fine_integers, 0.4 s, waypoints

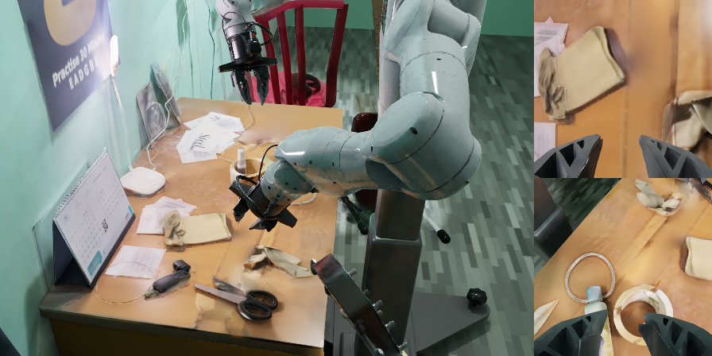R 346 -132 229, -28 48 -83, 86 51 0, 28. L 314 196 101, 46 -32 -83, -86 6 -51, 26. Camera 132 1123 831, 12 -83 -55, -99 -14 0
34588,-13198,22938,-12891,-22578,-4000,2827,31410,19597,10132,-18703,21717,-8582,2613

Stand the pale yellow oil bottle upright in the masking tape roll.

30119,-11434,16820,-13167,-26002,-2259,4956,28638,24039,9685,-22718,18202,-9188,2576
